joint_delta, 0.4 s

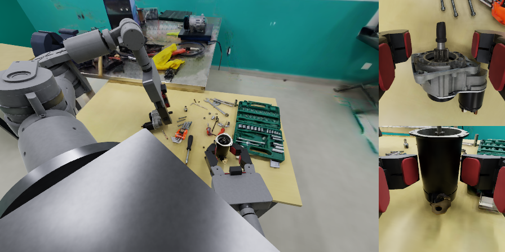R joints 111 -101 7 67 -56 -30 -98, 528 240 67, 64 73 -25, 75 -66 0, 39. L joints 10 17 -18 -96 -87 87 13, 495 603 56, 19 -7 -98, -62 -78 -7, 106. Torso joints 476. Base. Head 46 48. Camera 118 44 690, 47 48 -75, 71 -70 0

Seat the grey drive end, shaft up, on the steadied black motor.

R500500500500500500500490 L460532493517494543485500 B500500500
